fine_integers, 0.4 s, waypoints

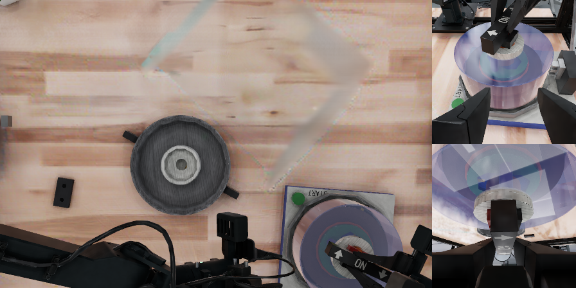R -173 -210 159, 30 66 -69, -91 42 0, 18. L -184 -83 165, 1 -87 -50, -100 -1 0, 38. Camera 4 6 856, 0 0 -100, 1 -100 0
-17268,-21013,15878,-12926,20207,5558,1808,-18361,-8297,16508,15891,-15791,9252,3827

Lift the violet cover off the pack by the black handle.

-17249,-21034,16473,-12926,20207,5558,0,-18378,-8303,16508,15888,-15795,9245,3926
